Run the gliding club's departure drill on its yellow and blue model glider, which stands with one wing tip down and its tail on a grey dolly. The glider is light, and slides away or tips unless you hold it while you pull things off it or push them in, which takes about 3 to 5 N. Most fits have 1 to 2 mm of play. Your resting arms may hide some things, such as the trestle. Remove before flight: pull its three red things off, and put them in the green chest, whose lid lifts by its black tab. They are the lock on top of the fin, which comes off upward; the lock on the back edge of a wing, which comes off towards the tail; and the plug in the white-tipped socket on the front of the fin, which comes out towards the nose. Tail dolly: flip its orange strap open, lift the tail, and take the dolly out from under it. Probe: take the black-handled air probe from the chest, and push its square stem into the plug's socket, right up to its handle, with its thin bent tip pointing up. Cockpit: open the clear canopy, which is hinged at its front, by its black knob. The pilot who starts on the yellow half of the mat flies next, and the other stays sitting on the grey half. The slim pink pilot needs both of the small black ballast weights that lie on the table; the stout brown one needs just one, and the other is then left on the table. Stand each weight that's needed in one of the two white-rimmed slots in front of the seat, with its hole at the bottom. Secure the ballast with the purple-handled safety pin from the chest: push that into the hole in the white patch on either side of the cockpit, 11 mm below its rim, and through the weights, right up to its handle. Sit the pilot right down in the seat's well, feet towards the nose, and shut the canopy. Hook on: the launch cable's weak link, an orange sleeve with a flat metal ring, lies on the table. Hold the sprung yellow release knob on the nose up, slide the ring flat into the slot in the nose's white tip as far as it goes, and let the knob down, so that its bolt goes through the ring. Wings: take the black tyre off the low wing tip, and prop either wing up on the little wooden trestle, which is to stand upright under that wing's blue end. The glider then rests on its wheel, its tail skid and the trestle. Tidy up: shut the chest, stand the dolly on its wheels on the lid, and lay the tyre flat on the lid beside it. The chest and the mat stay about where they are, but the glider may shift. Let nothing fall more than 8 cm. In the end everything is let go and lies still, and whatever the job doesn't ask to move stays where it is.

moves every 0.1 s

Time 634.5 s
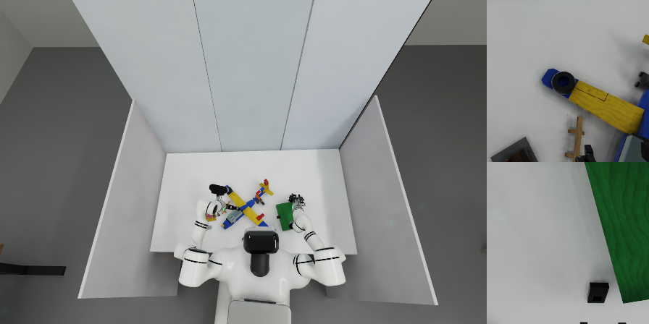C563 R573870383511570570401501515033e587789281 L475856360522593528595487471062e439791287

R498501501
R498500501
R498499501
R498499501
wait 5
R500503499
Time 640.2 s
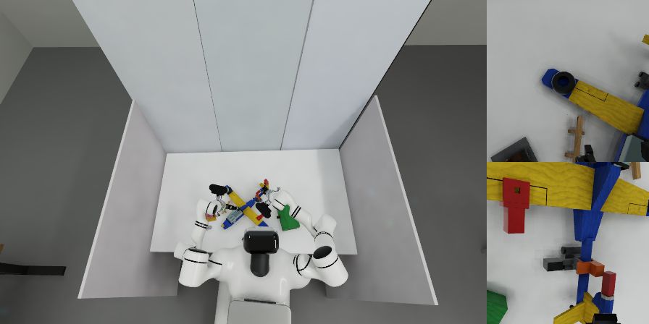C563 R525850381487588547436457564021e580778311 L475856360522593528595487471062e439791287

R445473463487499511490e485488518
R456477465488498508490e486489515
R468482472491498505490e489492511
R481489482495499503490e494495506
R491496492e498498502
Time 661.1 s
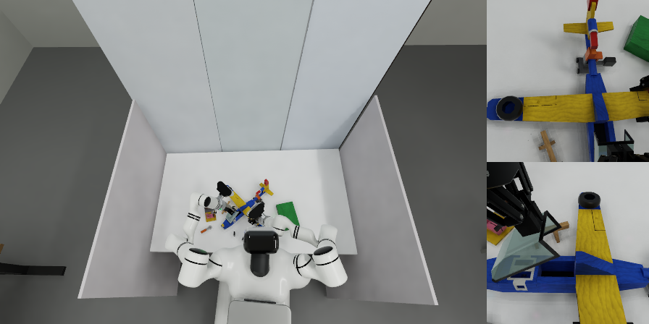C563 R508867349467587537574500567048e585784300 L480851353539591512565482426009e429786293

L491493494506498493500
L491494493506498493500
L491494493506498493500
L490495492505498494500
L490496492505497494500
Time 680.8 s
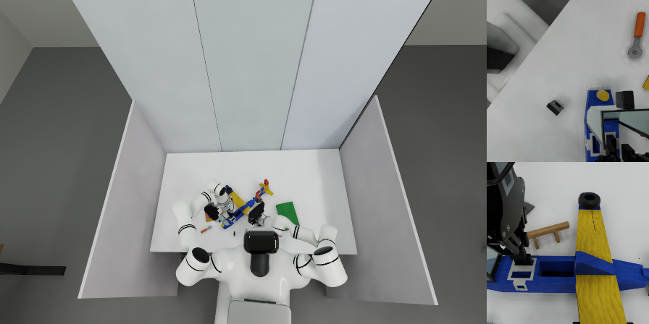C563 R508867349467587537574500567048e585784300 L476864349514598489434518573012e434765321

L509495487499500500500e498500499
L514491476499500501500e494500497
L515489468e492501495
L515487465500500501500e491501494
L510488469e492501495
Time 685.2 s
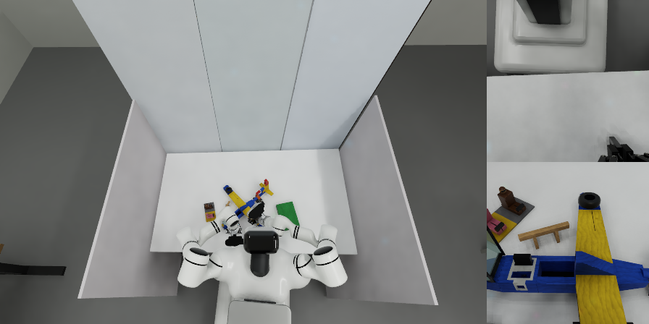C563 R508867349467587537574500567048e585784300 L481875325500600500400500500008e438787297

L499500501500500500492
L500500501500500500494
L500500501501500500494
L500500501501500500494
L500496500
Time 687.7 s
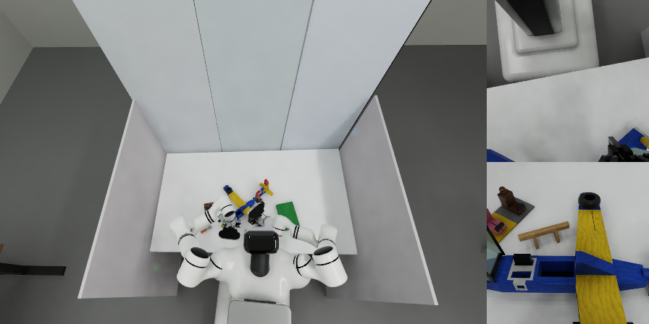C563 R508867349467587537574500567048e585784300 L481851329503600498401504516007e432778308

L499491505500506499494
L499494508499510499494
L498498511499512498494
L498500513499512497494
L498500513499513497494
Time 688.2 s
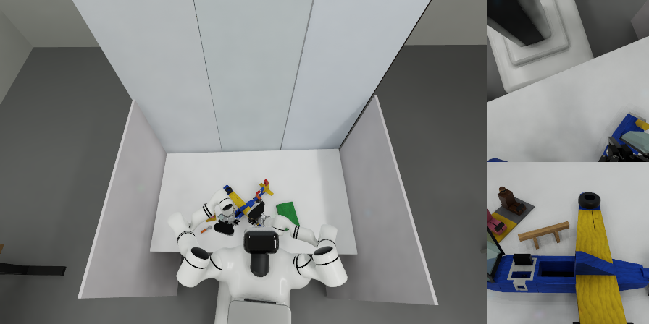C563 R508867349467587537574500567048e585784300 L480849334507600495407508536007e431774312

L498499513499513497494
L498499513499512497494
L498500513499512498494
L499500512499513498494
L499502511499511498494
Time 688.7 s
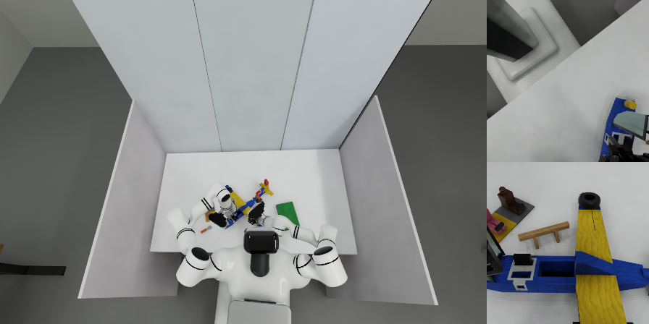C563 R508867349467587537574500567048e585784300 L479850340510599491420513558007e431770316

L499504510500509498494
L499506507500507498494
L499508504499504499494
L499507502499502500494
L501507501500503499494
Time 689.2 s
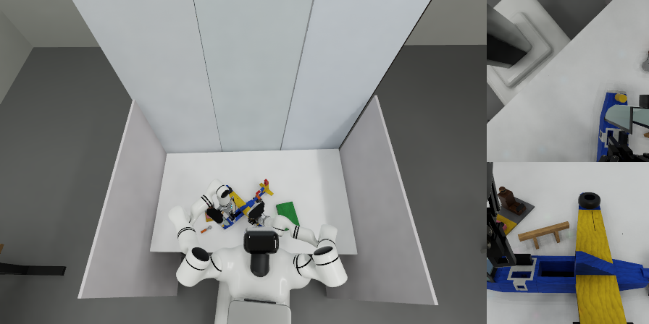C563 R508867349467587537574500567048e585784300 L478853343511599490426515566007e432769317

L502507501500503499494
L501508501499502500494
L500506501
L501505501500502499494
L501505500
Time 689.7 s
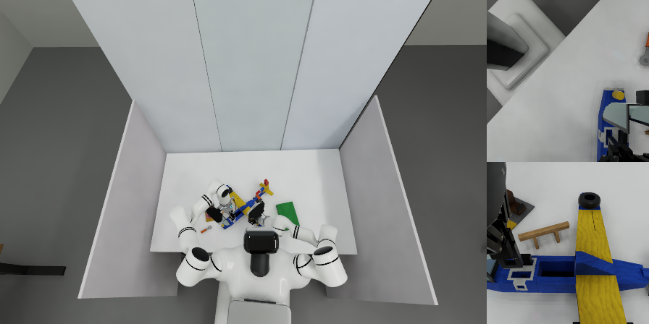C563 R508867349467587537574500567048e585784300 L478855344512599489429516568007e433770317

L501505500500502500494
L500505499
L501504500499502500494
L500504501
L501503501
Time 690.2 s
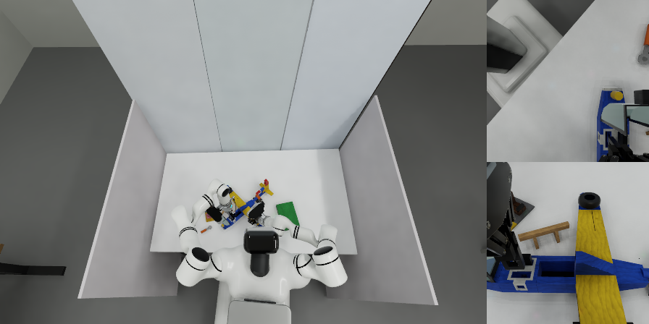C563 R508867349467587537574500567048e585784300 L478857345511599488431516570007e434770318

L502503500500501499494
L502504500
L501504499500502500494
L500504499
L500504500500501500494
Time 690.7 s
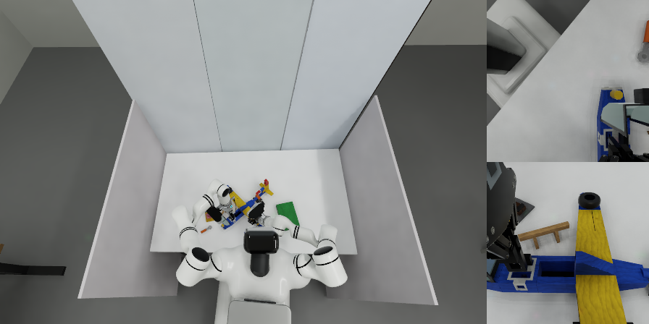C563 R508867349467587537574500567048e585784300 L478859345512599488432517572007e435770318

L501504501500502499494
L501503500
L501503500
L501503500
L501502500
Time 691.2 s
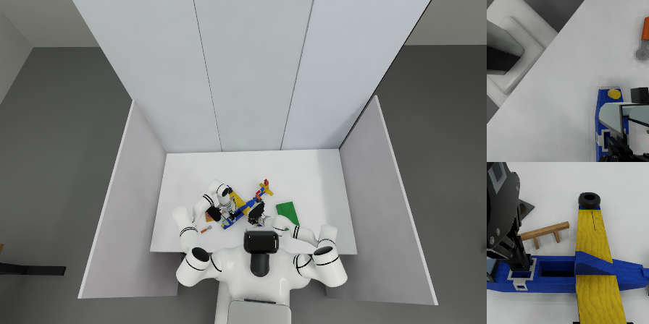C563 R508867349467587537574500567048e585784300 L478860346512599488434517573007e435771318

hold
hold
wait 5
L500501499499501500506
L500502498
L500502498498500500500
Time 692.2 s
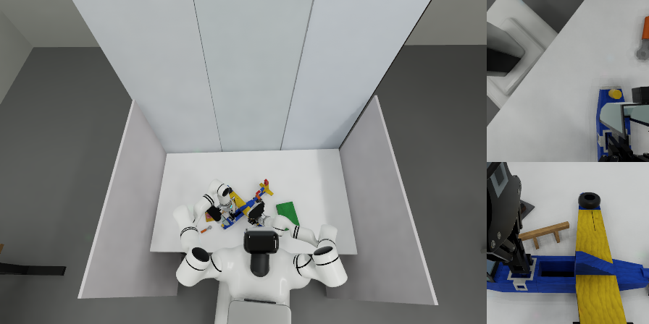C563 R508867349467587537574500567048e585784300 L478861345512598487434518573007e436771318

L500503498
hold
hold
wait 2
L500501500
L501501501
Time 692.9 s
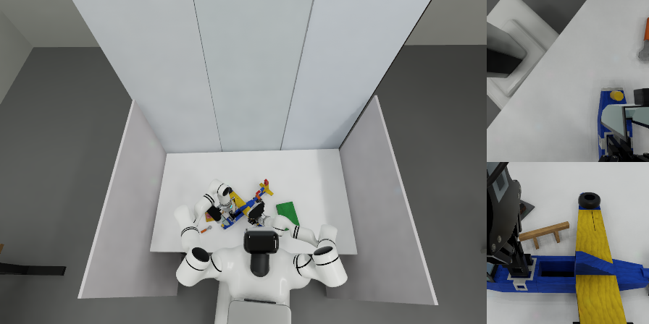C563 R508867349467587537574500567048e585784300 L478862345512598485434519573007e437771318

L501502500
L501503500
L500503500
L499503499
L499503499
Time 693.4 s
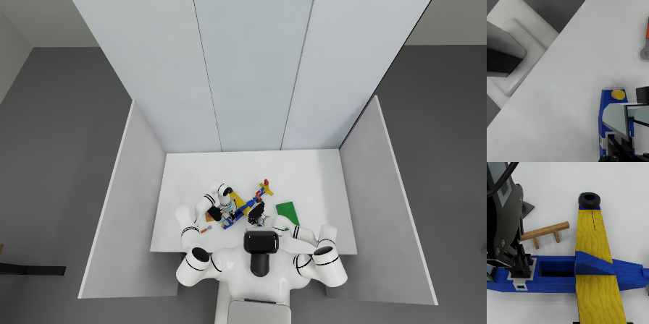C563 R508867349467587537574500567048e585784300 L479863345512598485434519573007e438771318

L500503500
L500502500
hold
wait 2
L500502500
L501504499
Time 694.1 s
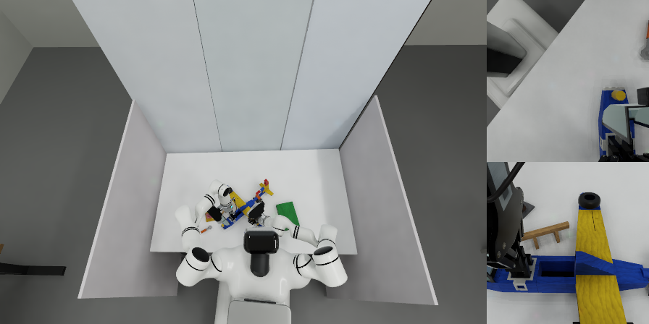C563 R508867349467587537574500567048e585784300 L479864345512598485434519573007e438771318

L501507499
L501508499
L501506499
L501505499
L501506499
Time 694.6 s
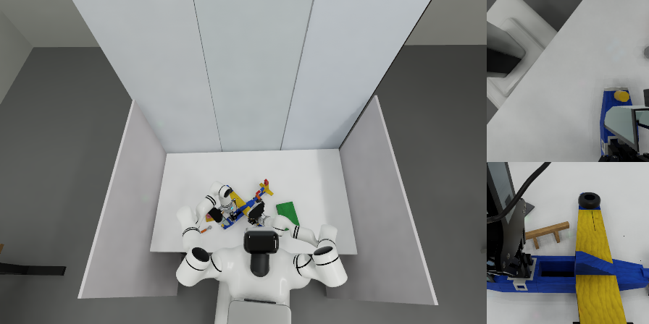C563 R508867349467587537574500567048e585784300 L479867345512598485434519573007e439773318

L501505500
L500504500
L500502500
L500501500500500500514
L500501500500500500505
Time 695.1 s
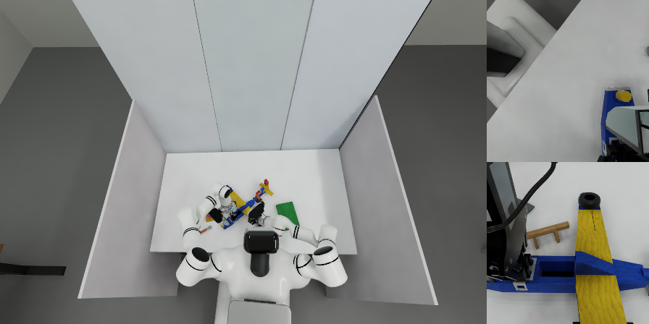C563 R508867349467587537574500567048e585784300 L479868344512598485434519573013e440773317

hold
hold
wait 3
L500498500
L499496500
L499493501
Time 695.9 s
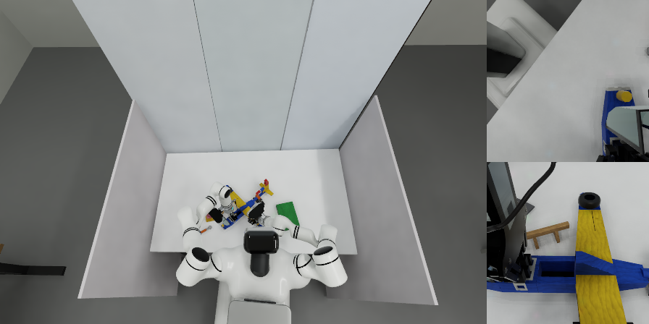C563 R508867349467587537574500567048e585784300 L479867344512598485435519573012e440773318

L498490502
L499490503
L499490503
L500493502
L500496501
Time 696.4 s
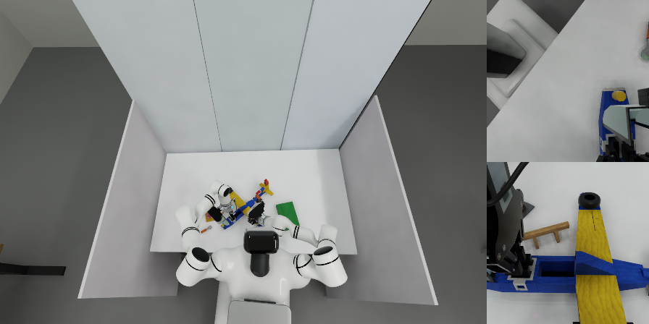C563 R508867349467587537574500567048e585784300 L478864345512598485435519573012e438771318

L500498501
hold
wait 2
L496494507502504501500e497494504
L485481521506513501500e488478511
L472466535510522502500e479461517
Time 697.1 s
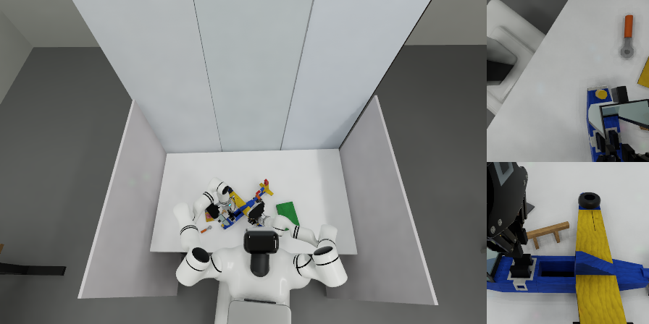C563 R508867349467587537574500567048e585784300 L474858350510599489445514582012e435766321

L464457539511525504500e476450517
L468458530509522504500e480451513
L479471518505514503500e487465507
L491488507502505501500e495485503
L499498502
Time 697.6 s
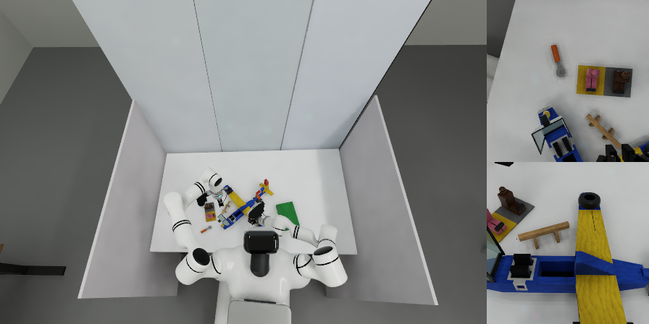C563 R508867349467587537574500567048e585784300 L464844361504600498469503595012e428749326

hold
hold
hold
L494508498e497502498
L480525495501503501500e491508492
L462544488501505502500e484514485
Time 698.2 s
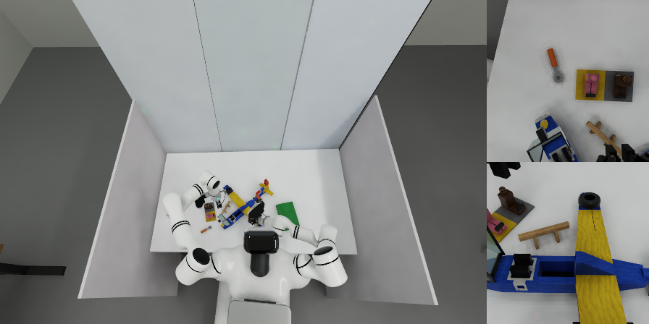C563 R508867349467587537574500567048e585784300 L459851360504600499472502596012e426751324

L452553481501506503500e480517481
L454548477501506503500e481515480
L470531481501504502500e487510486
L487513492e494504494
L498502499
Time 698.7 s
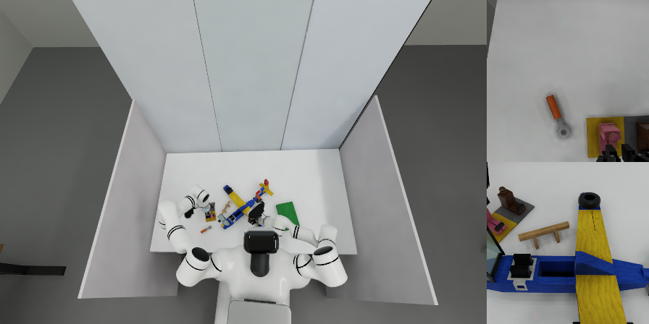C563 R508867349467587537574500567048e585784300 L444867352500600500479500598012e419756317

hold
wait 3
L499502500500500500507
L497505500500500500507
L495508499500500500517
L495509498500499500514
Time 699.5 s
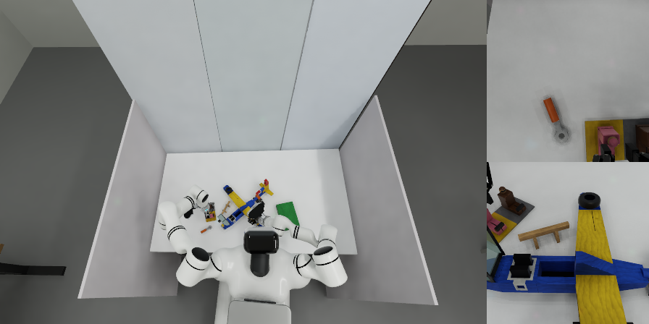C563 R508867349467587537574500567048e585784300 L442869352500600500479500598027e419757317

L496506498500499500508
L497506498500500500508
L498507499500500500507
L498508499
L499507499
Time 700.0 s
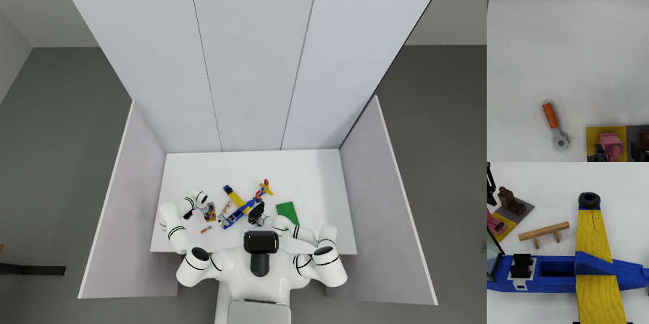C563 R508867349467587537574500567048e585784300 L441872352500600501479499598037e420759316

L500507498
L500506499
L500504499
L500503499
L500502499499500500462
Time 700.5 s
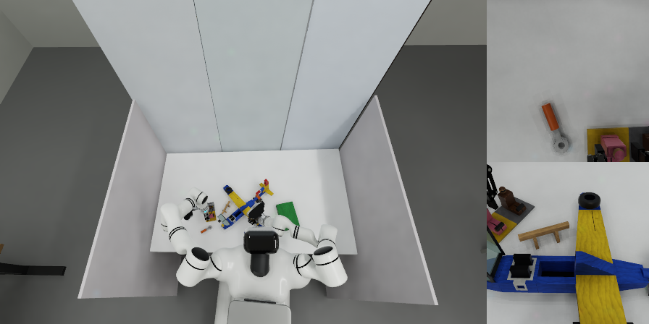C563 R508867349467587537574500567048e585784300 L441874352500600501479500598031e420760316

L500501499499500500462
L501500499500500500476
L501500500500500500479
L500501500500500500479
L499500500500500500479
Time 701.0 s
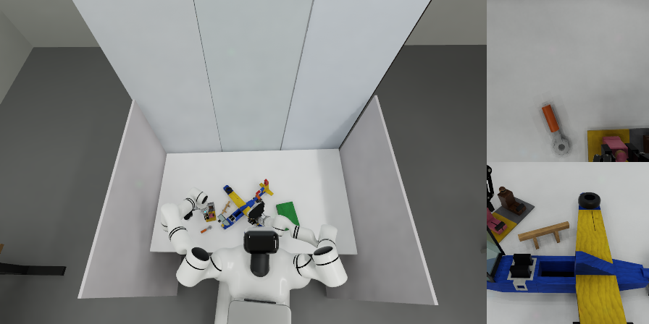C563 R508867349467587537574500567048e585784300 L441874352500600500479500598022e421760316

L501497499
L500494500
L499491500
L499488501
L500491501
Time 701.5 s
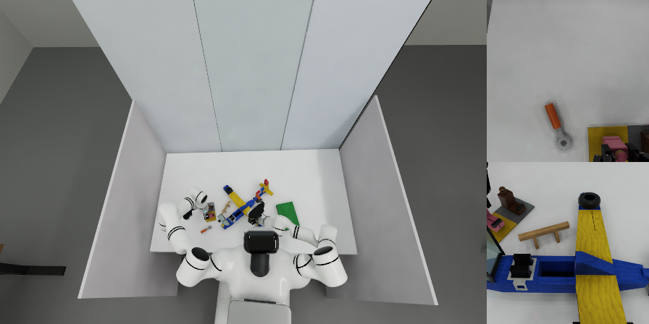C563 R508867349467587537574500567048e585784300 L441871351500600500479500598022e419758316

L500495501
L500497501
L500498501
hold
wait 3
L494500500501500501490e497499498
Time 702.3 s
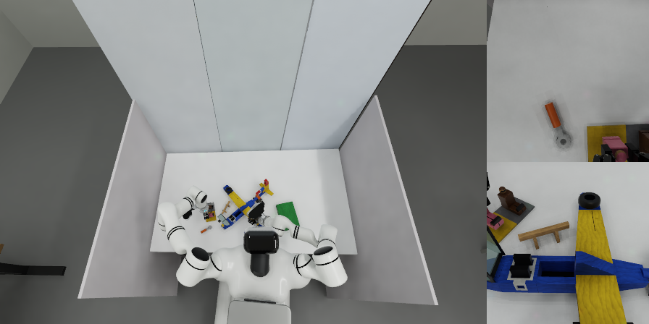C563 R508867349467587537574500567048e585784300 L441870352500600500479500598022e418757315

L481500496502502504490e491496494
L464500490504504507490e483493488
L452499482505506509490e476489481
L449498474505508510490e472486476
L454496466504510508490e472483472
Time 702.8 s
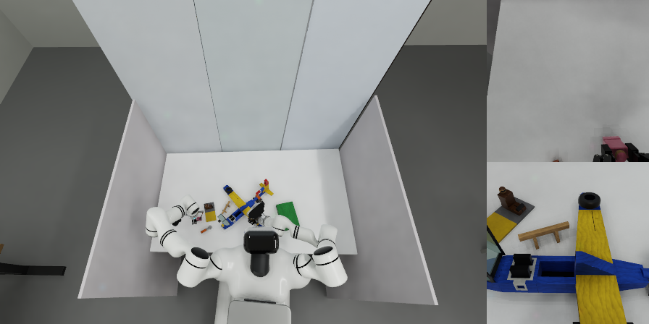C563 R508867349467587537574500567048e585784300 L421869344487599509490489599022e408752308

L464493459503511505490e473479470
L475491453502510502490e476477470
L487490451500509500490e480478472
L496491454499507498490e485481475
L502492463499505497490e490484481
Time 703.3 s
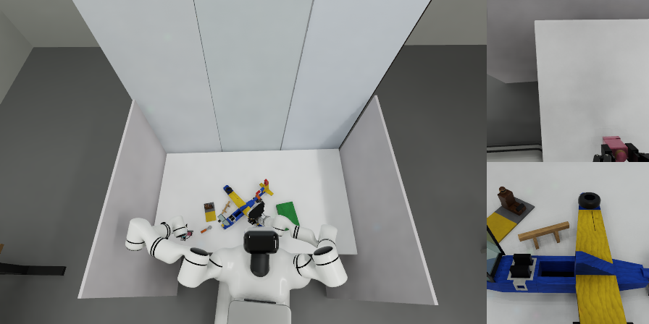C563 R508867349467587537574500567048e585784300 L413864322488598514505487599022e398742295

L503495476499503498490e494490489
L502498491e498496495
L500500498
hold
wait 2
L502500504501501499490e500500500
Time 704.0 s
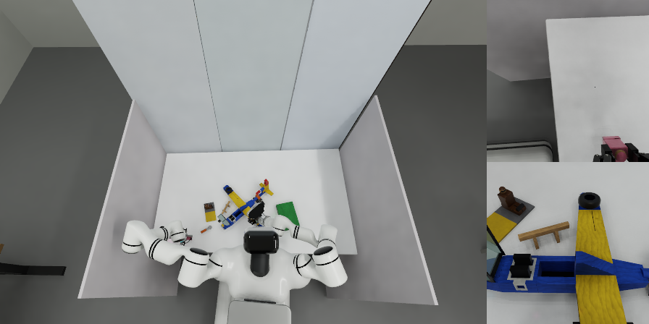C563 R508867349467587537574500567048e585784300 L414863318490599513507487599022e397739292

L507499519505504498490e501500503
L515496538509509497490e503501507
L525493555513514496490e505501512
L538489568516518493490e506502515
L549482574518523492490e508501518
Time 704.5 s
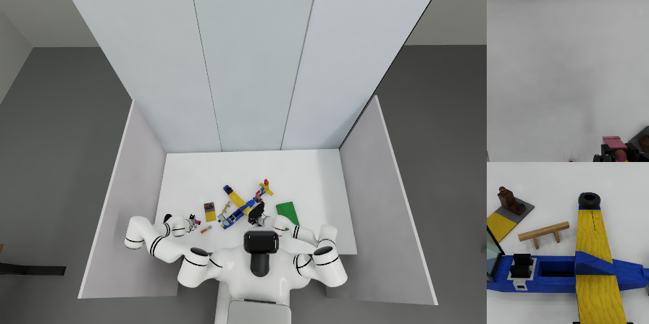C563 R508867349467587537574500567048e585784300 L426859343504594535527466590022e399740297

L560475574519527492490e510501520
L571469569519531492490e512500523
L579465558519535492490e514499524
L584463543517538494490e516498525
L584465524515541497490e517497525
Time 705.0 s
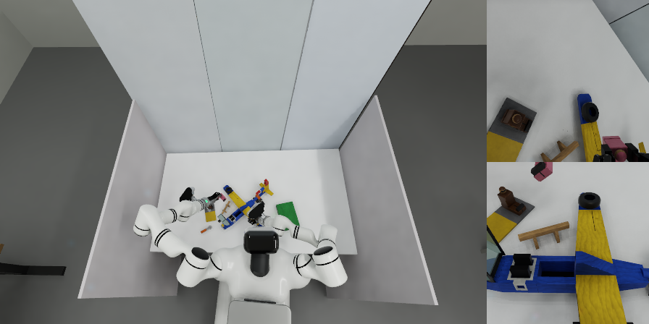C563 R508867349467587537574500567048e585784300 L465842372543576548564437544022e405739309

L580469509513542498490e519496525
L569477494511543502490e520495524
L556485482509542506490e522493523
L540493475507541509490e522493522
L522501473505539512490e523492520
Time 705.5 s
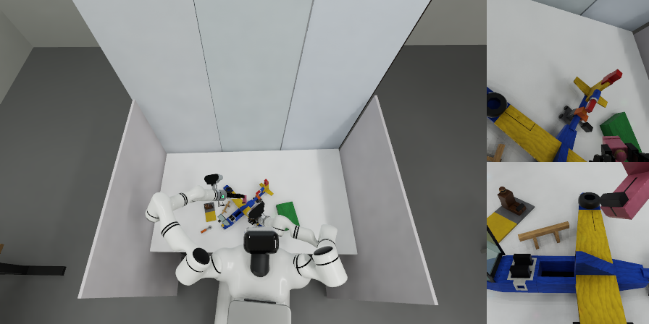C563 R508867349467587537574500567048e585784300 L494833365563575518577441477022e416735320

L507506476504535515490e523492518
L495509480503531517490e522491516
L485509486503527517490e521492514
L479507493503522517490e519492511
L477505497502518516490e516493509
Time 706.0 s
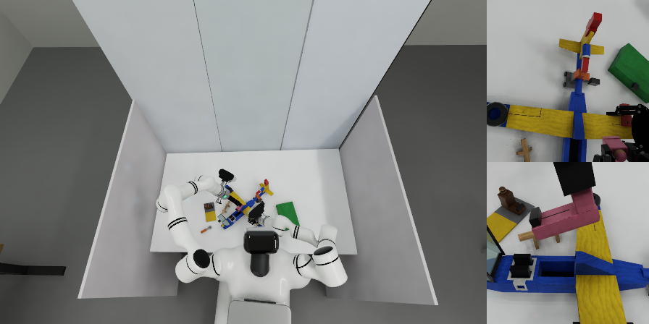C563 R508867349467587537574500567048e585784300 L488837357541591495570465438022e426731327

L479503501502514513490e514494507
L484501503502510510490e510496505
L490501502501506506490e506498503
L497500501500502502490e503499502
hold
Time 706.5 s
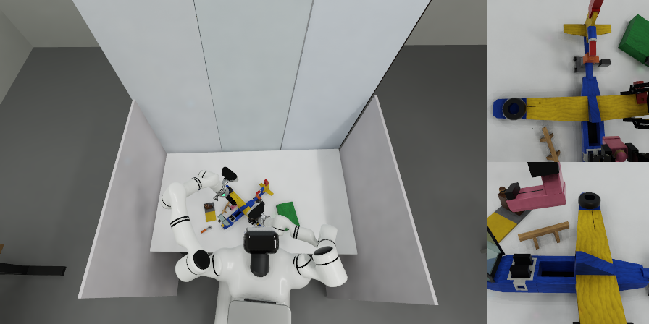C563 R508867349467587537574500567048e585784300 L482838358529596493565475428022e430730329

hold
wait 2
L502505500499500501490e505504502
L505519501499501504490e515515507
L508534501498502506490e527527510
L510544498497503508490e535536509
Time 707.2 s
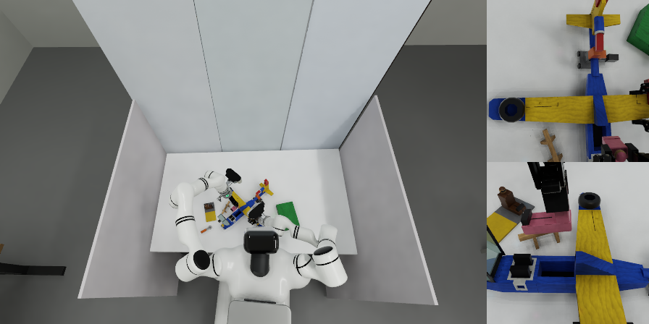C563 R508867349467587537574500567048e585784300 L484847359522597490566478428022e437737332

L510545495497503509490e538537506
L510538491498503508490e534531502
L506524493499502506490e523520500
L502510497499501503490e510509499
L500502501
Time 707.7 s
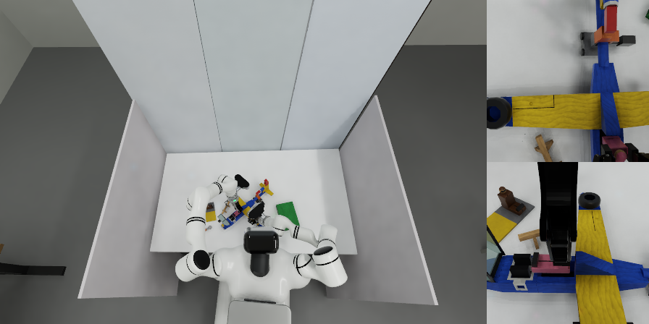C563 R508867349467587537574500567048e585784300 L487861356512598487566482427022e449748333

hold
hold
hold
L502500501501500500506
L503500502
L502500501
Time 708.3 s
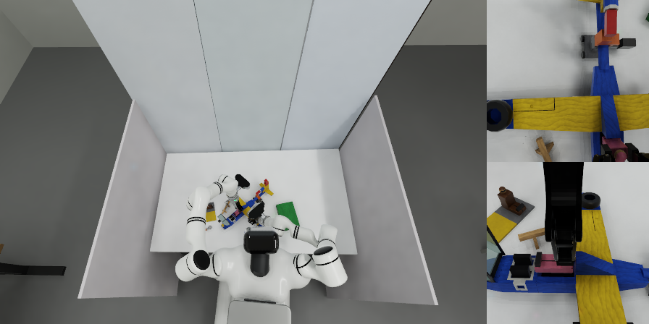C563 R508867349467587537574500567048e585784300 L487861357512598487566483427022e450749333

L501501501e497510497
L501501501e497513496
L500503500
L500503499
L500502499
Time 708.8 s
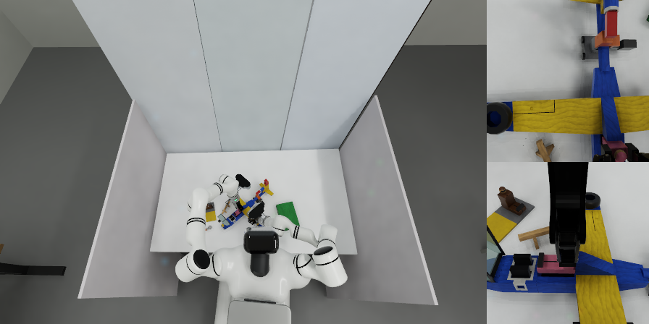C563 R508867349467587537574500567048e585784300 L488861357512599487566483427022e449752332

hold
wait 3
L500502500
L500503500
L500503500e498509497
L500503500e498510496
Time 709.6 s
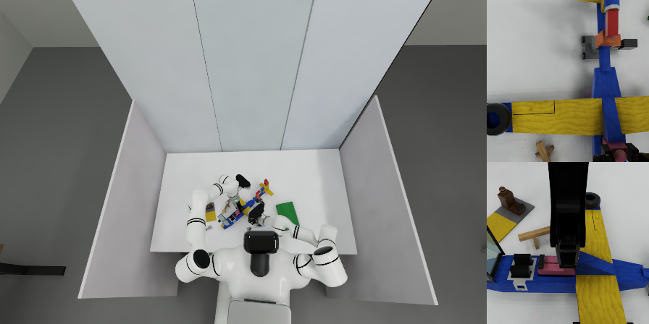C563 R508867349467587537574500567048e585784300 L488862357512599488566483427022e449754331

L500503499
L500503499
L500503499
L500502500
L500502500
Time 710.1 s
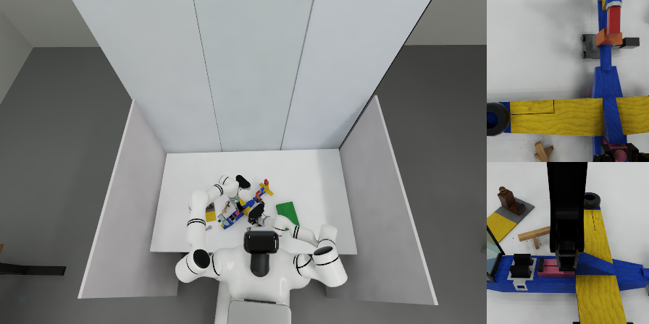C563 R508867349467587537574500567048e585784300 L488863357512599487566483427022e449755330

hold
hold
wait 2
L500502500
L500504500
L501506499
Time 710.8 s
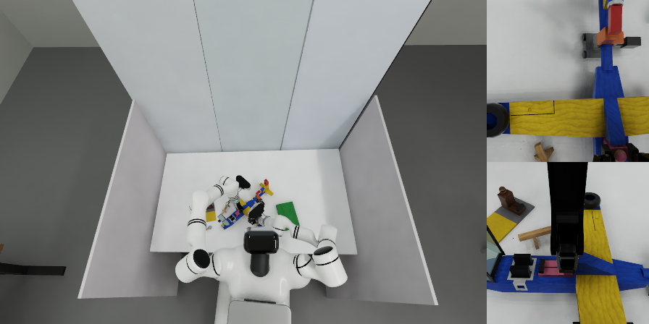C563 R508867349467587537574500567048e585784300 L488865357512599487566483427022e450756330

L501508499
L500506499
L500505499
L501505499
L501505499
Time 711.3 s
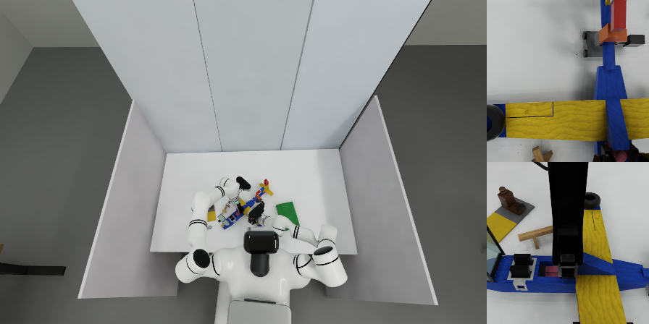C563 R508867349467587537574500567048e585784300 L489868356512598487566483427022e451758329

L500504499
L500502500
L500501500499500500514
L500501500500500500510e499505498
L500500499500499500506e497503498
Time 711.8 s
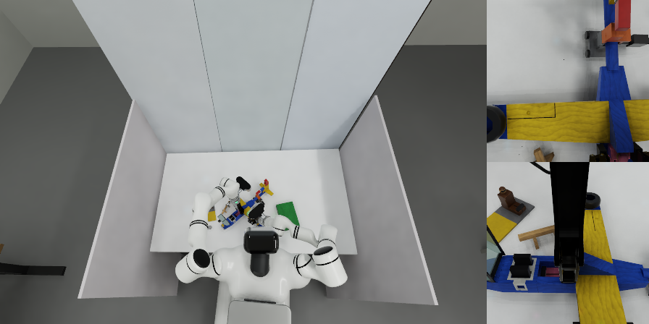C563 R508867349467587537574500567048e585784300 L489869356512599488566483427032e452760329

L500500498
hold
hold
L500497501
L500496501
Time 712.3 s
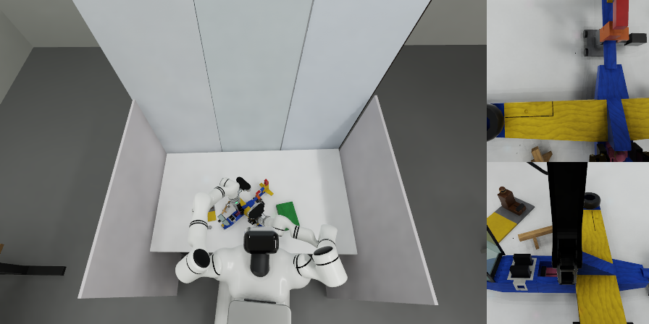C563 R508867349467587537574500567048e585784300 L489868356512598487566482427032e451760329

L499493501
L499491502
L499490502
L499491502
L499494502
